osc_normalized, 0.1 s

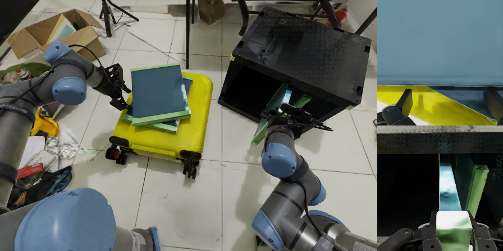R 521 -318 319, 75 -46 -47, -53 -85 0, 34. L 625 309 243, 8 -41 -91, -98 -21 1, 88. Camera 207 44 855, 43 0 -90, 0 -100 1

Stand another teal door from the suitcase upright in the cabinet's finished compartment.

[0.101, -0.060, -0.040, -0.027, -0.030, 0.000, 0.99, 0.006, -0.075, -0.001, -0.003, 0.001, 0.037, -1.00]
